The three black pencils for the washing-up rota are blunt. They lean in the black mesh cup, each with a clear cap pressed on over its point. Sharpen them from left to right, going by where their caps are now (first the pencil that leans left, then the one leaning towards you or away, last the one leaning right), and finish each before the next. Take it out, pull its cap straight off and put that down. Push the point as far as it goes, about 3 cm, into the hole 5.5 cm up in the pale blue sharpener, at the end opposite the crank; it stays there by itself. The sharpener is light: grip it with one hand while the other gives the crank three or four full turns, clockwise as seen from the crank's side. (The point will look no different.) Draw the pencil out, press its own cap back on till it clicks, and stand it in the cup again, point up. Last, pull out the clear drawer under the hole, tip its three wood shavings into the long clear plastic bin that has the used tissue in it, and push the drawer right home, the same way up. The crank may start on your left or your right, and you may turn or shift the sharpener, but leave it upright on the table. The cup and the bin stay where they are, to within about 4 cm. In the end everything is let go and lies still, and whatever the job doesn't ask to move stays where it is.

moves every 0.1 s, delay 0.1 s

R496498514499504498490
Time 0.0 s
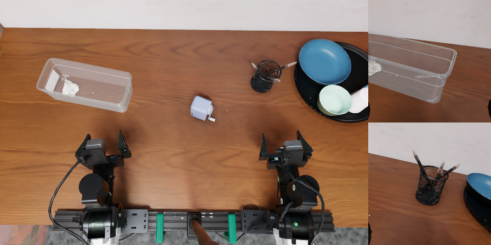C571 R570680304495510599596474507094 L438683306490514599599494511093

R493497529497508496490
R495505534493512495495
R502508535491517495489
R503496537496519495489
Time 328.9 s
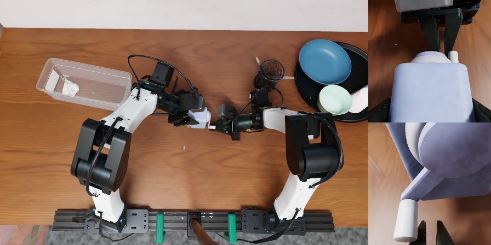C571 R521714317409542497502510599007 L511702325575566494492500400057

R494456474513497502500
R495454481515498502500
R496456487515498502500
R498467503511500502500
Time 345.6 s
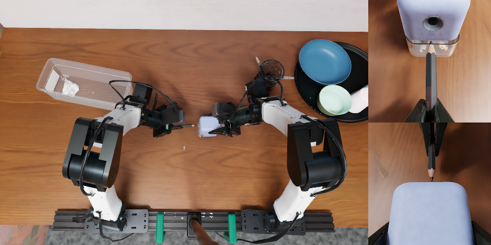C571 R519709320416554494491498600057 L497718320577564500501498400006

L498493500503501498495
L499493500
L499493500
L499493500
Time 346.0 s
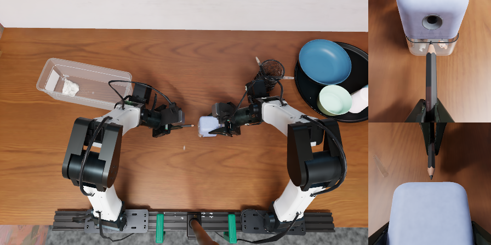C571 R519709320416554494491498600057 L497717320577564500501499400006

L499493500
L499493500
L499494500
L499494500
L499495501
L500497500
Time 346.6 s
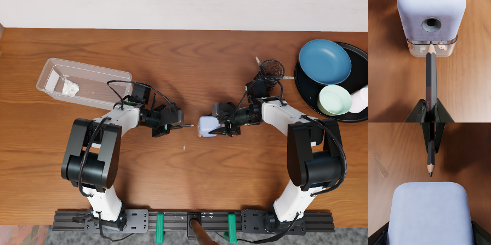C571 R519709320416554494491498600057 L496716320578563500500500400006

L500497501
L500497500
L500497500
L500497500
L500497500
L500497500
L500498500
hold
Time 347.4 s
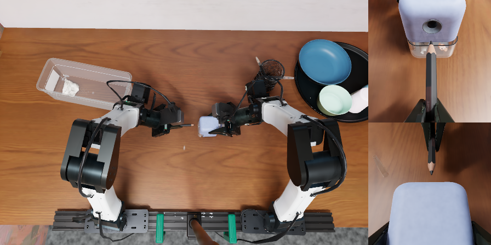C571 R519709320416554494491498600057 L496716320578563501500501400006

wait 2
R500500499499500499490
R501500498
R501500499498500499524
R501500499499501499524
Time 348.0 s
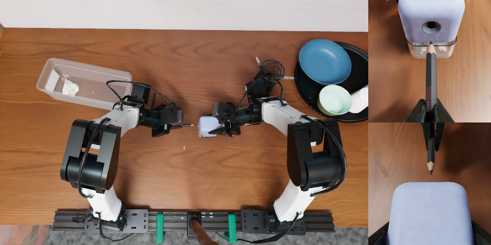C571 R519710319416554494491498600060 L496716320578563501500501400006

R501499500499500500520
R499493502
R497490504502500502500
R497489504503500503500
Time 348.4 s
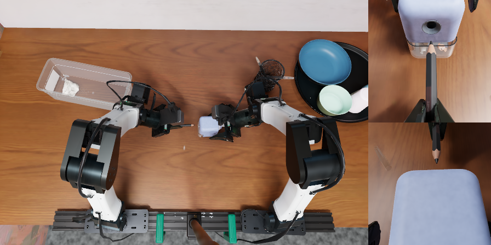C571 R520712318418556492492502600080 L496716320578563501500501400006

R497488504503500503500
R497488504503500503500
R512467510507500504500
R528445517511501505500
R533440512513507503493
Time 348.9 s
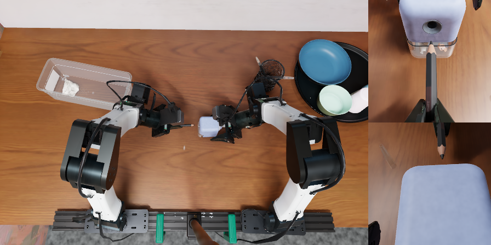C571 R524711316418557489493510599080 L496716320578563501500501400006

R529441506516512501493
R509452484511518499486 L495475505503499499495
R494467469504524498489 L491451510506499497495
R482477466498530499485 L489441518508499497495
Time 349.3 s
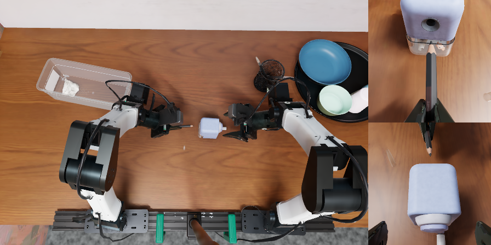C571 R531699313420559512509492599063 L494711318578563499502497400006

R474483465493533500490 L491442525510500498495
R469496472489533501487 L490464531505501501495
R466506480489533502491 L488481536502501503495
R465520488488532500491 L488486543502501504495
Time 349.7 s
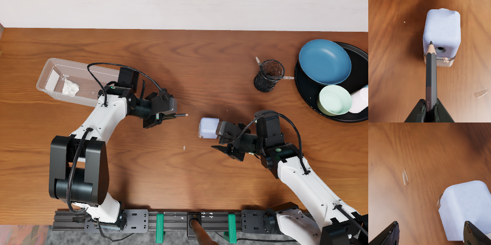C571 R518698301426560529531492595046 L490695326578562503503501400006

R467529492488531498495 L487489543501502504495
R464522500492530499493 L487485545503502505495
R461513505496529500495 L487484546505502505495
R474497511500523503500 L490492534505501504495
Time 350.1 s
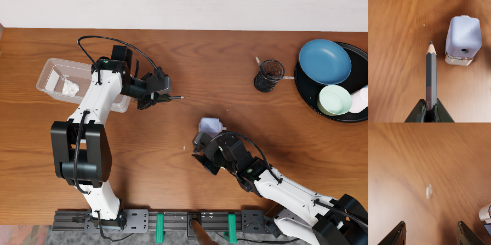C571 R504711295437568536549499587037 L486687337577564501502500400006

R486483517503518505500 L493501522504501503495
R494478517505511506500 L499512507500501503495
R496484509505505504500 L504519501498502503495
R494485505505502504500 L504519501497502503495
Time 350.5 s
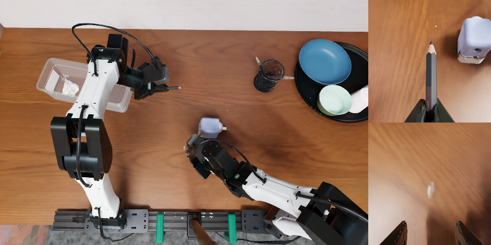C571 R505714296445571543560499580037 L485685341576565503502503400006

R493485504504501504500 L503519500496501503495
R493486503503500504500 L503517502497501502495
R493486503503500504500 L503516501497501502495
R493486503503500505500 L503516501497501502495
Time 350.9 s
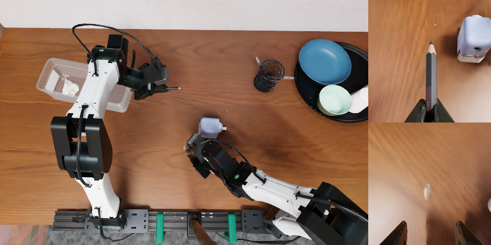C571 R505713297445571545561497579037 L485686341576565503502503400006

R493486503503500505500 L503516501497501502495
R493486503503500505500 L503516501497501502495
R493486502503500504500 L503516501497501502495
R493486502503500504500 L503514501498501502495
R493486502503500504500 L502509501
R493486502502499505500 L501504501
